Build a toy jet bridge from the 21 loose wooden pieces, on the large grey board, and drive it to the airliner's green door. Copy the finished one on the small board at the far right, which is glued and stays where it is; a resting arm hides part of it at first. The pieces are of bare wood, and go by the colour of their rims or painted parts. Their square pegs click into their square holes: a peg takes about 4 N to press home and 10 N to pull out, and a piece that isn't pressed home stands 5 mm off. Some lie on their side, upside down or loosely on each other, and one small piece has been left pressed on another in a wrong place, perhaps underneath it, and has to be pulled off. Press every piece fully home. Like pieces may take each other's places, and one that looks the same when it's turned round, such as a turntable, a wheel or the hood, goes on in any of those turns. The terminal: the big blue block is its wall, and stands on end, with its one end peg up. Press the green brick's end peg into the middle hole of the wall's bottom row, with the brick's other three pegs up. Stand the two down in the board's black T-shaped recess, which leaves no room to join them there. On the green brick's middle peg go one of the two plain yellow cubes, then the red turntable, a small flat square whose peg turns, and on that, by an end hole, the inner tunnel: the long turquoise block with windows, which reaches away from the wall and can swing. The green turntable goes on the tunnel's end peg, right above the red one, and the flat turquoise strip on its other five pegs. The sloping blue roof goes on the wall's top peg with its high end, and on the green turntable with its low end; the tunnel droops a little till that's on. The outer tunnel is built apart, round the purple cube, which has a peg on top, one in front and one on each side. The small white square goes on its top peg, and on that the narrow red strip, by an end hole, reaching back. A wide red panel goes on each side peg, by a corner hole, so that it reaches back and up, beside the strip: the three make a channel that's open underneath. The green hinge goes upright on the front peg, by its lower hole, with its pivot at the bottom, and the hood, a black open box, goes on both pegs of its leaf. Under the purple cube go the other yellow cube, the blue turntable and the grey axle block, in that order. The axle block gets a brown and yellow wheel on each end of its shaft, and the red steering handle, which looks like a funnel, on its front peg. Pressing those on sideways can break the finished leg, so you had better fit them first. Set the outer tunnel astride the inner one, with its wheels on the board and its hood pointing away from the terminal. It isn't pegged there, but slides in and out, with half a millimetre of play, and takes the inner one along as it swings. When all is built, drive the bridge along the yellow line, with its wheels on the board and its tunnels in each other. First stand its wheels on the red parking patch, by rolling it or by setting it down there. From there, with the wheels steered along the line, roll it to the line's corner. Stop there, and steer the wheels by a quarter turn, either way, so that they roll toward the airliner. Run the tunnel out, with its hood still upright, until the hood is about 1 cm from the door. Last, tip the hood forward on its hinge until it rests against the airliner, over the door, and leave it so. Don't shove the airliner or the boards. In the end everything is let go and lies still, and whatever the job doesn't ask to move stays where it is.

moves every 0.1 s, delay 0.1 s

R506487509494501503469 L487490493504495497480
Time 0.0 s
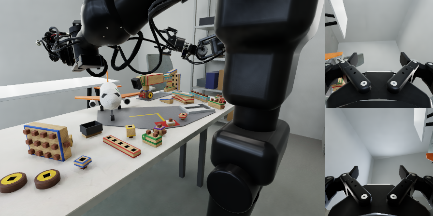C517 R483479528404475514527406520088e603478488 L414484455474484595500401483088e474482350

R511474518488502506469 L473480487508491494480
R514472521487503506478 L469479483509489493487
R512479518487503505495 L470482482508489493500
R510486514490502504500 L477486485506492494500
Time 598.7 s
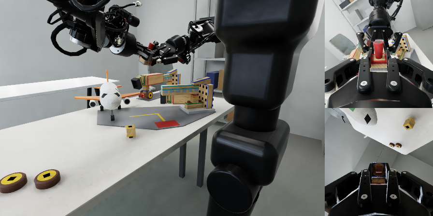C517 R482510429428540443431453555032e590467490 L492497431551518584572544446032e468456327

R500500500500499500521
R500501500500500500518
hold
hold
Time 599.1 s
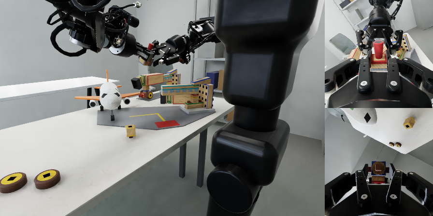C517 R482509429428539443431453555050e591467490 L492498431551518584573543447032e468456327

hold
hold
R511497508498502499524
R523492516496503500524
R521497515491507500517 L500499504500497493490
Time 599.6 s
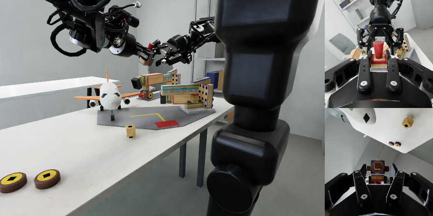C517 R487508432426537443433456559072e596468491 L492497431551517584574542447032e468457327

R514505508486510500500 L500499507501493486490
R512510502483511499500 L500502508500491483490e503520495
R512511504483512498500 L500502507499491483490e504521493
R512511504484513498500 L500502507499491482490
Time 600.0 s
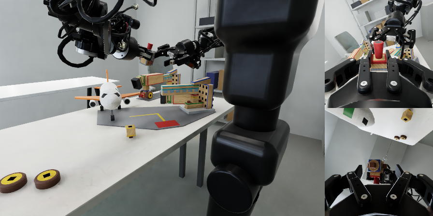C517 R491510434418525449444471578074e605473490 L491496434543507590587524457032e469462326

R511511504485513498500 L499503506499491482490
R512510504485513497500 L499503506499492482490
R512510506486513497500 L499503506499492483490
R512511506486514496500 L499504506498492483490
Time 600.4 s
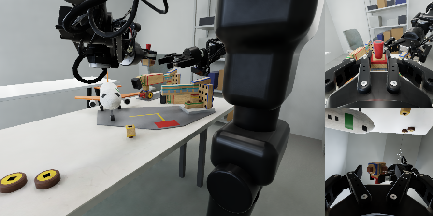C517 R495513436410519460457488590074e612478488 L489497437533499594594503467032e470467325

R512512506486514496500 L499505506497492482490e507519494
R513512506487514496500 L498505505497492482490e508520493
R513512507487515495500 L498506504498492482490
R506512504488513495500 L499507504497493482490
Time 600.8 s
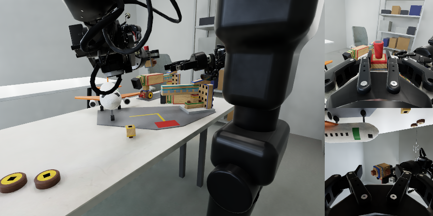C517 R499517440405518477478507597074e617483485 L487498439522496598595478478032e472472323

R498512501490511495500 L499507505497494482490
R496506499494506498500 L499507504496494482490
R499501497 L499508503496494482490
R500499500 L500508503496494482490e508513496
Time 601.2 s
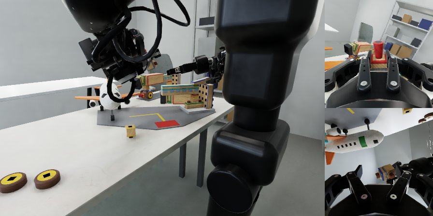C517 R498520441403520484488517598074e618487482 L485501441512498599588454489032e474476323

L500509504496495482490e508514496
L500509503496495481490
L500510503496495482490
L502509502496496482490
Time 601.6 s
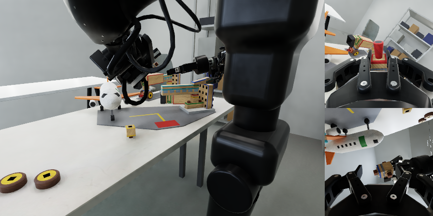C517 R498520441403520484487517598074e618487482 L484505443504502600573432499032e476480322

L503509502496496482490
L503510502496496482490
L503510502496497481490
L503510502496497481490
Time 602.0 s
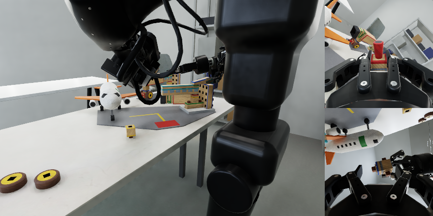C517 R498520441403520484487517598074e618487482 L484509443500508600553415507032e478482321

L504509502495497482490
L505509502495498482490
L505509502496498481490
L503506501498498489490
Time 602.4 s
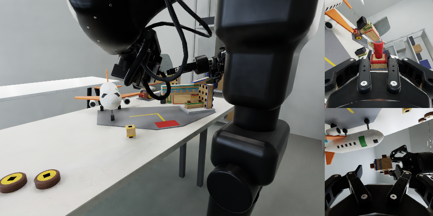C517 R498520441403520484487517598074e618487482 L484514444498516599528405515032e479484321

L504504501499499491490
L504505501498499488490
L504506501498499488490
L505505502498499488490
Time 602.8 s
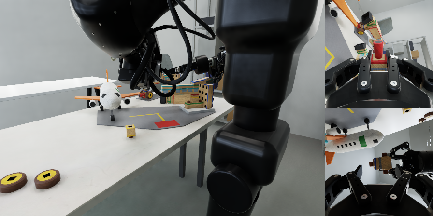C517 R498520441403520484487517598074e618487482 L485516444499518598514403518032e480486321

L505506502497499487490
L505505501498500488490
L503502500499500493490
hold
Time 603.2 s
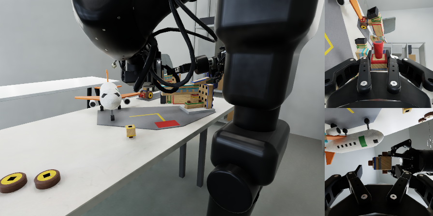C517 R498520441403520484487517598074e618487482 L486519445502522598499402522032e480487321

hold
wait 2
R492502498
R485504497
R485503496
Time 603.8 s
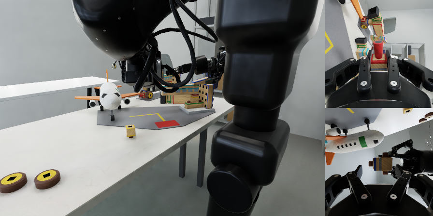C517 R496521440403520484488517598074e616488482 L486519445501522598499402522032e481487321

R488502496
R489502497
R490501498
R492501498
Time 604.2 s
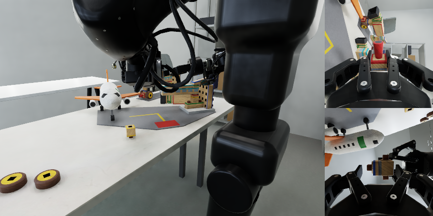C517 R491522440403520484488517598074e612490481 L486519445501522598499402522032e481487321

R495501497
R494501497
R493501498
R493501498
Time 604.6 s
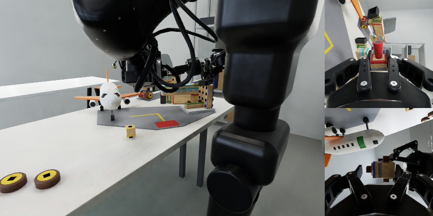C517 R489522439403520484488517598074e610491480 L486519445501522598499402522032e481487321

R496501498500499500460
R498500498500499500460
R499500499500500500460
R499501501500500500460
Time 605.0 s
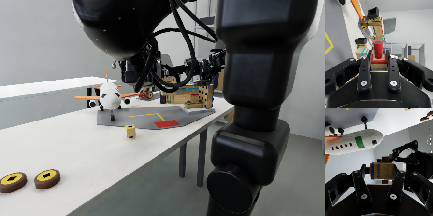C517 R489522439403520483486517598059e609491480 L486519445501522598499402522032e481487321

R499501501500500500460
R499501501500501499460
hold
hold
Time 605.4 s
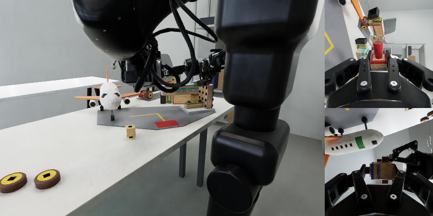C517 R488523439403520483487517598059e609491480 L486519445501522598499402522032e481487321

hold
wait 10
L501499501501501500520
L501499501501501500520
L501497486500500500518
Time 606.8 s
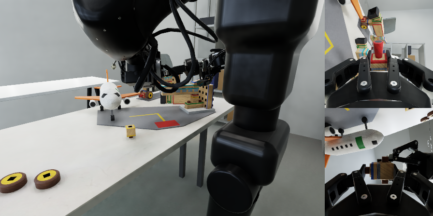C517 R488523439403521484488517598059e609491480 L487518445503520598498402521046e481486320

R501499497 L496497470
R500499498 L494499467
L491509469496503508527
L489516469494507515527
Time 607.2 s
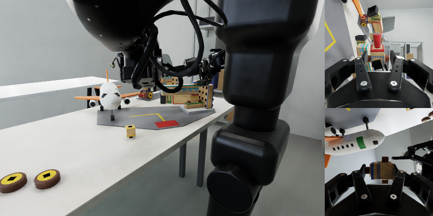C517 R488523439403521484488517598059e608491480 L488518433506523597506403522067e481480313

R497504493504494500490 L485521472493507518517
R494508487509488500490 L485521478493507518500
R493511486511486499490 L486520481494508517500
R493511487511486498490 L485519481495509517500
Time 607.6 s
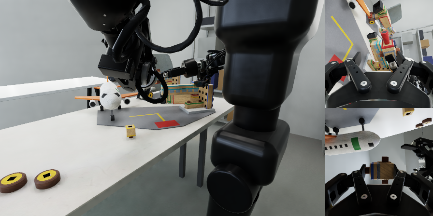C517 R487526434407523473474508596059e605489482 L486524425511531594529408527076e480474310

R493511487512487498490 L484519480495509517500
R493511488512487498490 L484518480494509516500
R494512488511487497490 L485517480494509516500
R494513490512488497490 L484517480495510517500
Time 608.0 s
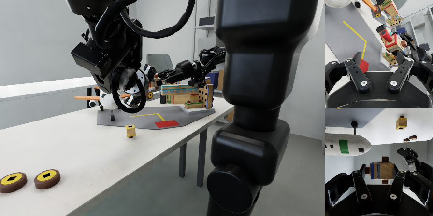C517 R485531429414532460457495590059e598486483 L483532418517541590553419526076e478470309

R495513490512488496490 L484517480496511516500
R495513491512488495490 L483516480496510515500
R496507495508493498490 L482515479495510515500
R498501499503498500490 L482515478495511516500
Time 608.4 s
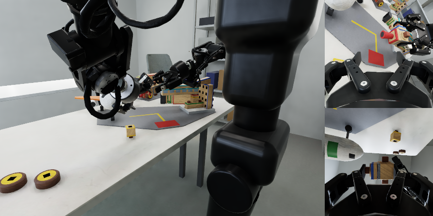C517 R484536425422543454443485581059e591483484 L480538410522550584573434520076e477468310

L481514478495511516500
L481513479495511515500
L480512479495512515500
L480512478496512515500
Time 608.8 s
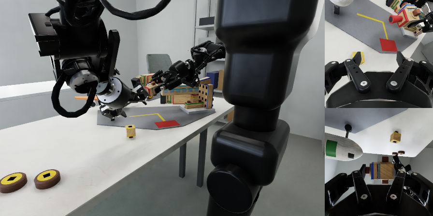C517 R484536425422543454443484581059e590482484 L476545401526560576587452508076e476465311

L479512477496512514500
L479512477495512514500
L478510478494512514500
L479509477494513513500
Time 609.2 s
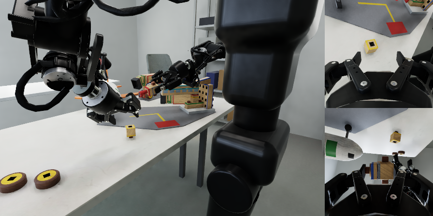C517 R484536425422543454443484581059e590482484 L471551392527570566595470493076e474462314

L477508476494513513500e484474525
L474507477494514514500
L473505480494514514500
L475505479493514513500
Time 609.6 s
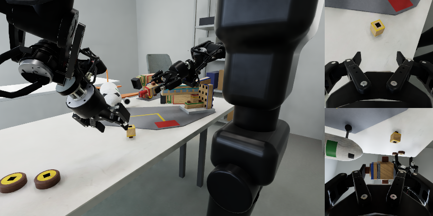C517 R484536425422543454443484581059e590482484 L464555381526580554596485476076e470455321

L475505477493514513500
L475504477493514512500
L474504476492513512500
L473503477491514512500
